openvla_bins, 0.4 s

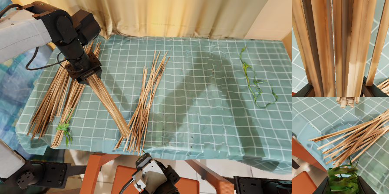R 2 200 418, -44 -33 84, 76 -63 15, 29. L -203 -67 526, 4 44 90, 81 -54 23, 41. Camera 564, -4 -43 -90

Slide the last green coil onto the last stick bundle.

118 118 133 134 124 137 0 128 128 126 128 129 127 0
